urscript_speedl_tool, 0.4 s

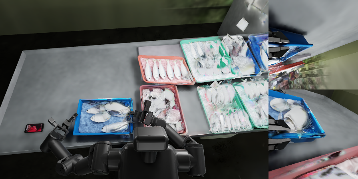R -46 1244 523, -61 63 48, 71 70 -2, 21. L -505 1243 502, 44 23 87, 39 -92 4, 11. Camera 1321, -2 86 51, 100 2 0

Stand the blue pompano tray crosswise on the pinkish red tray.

speedl(in_tool([0.009, -0.024, -0.021, 0.13, 0.01, 0.09]), a=5) # right
rq_move(255) # right
speedl(in_tool([0.011, 0.026, -0.008, 0.01, -0.01, 0.00]), a=5) # left
rq_move(255) # left
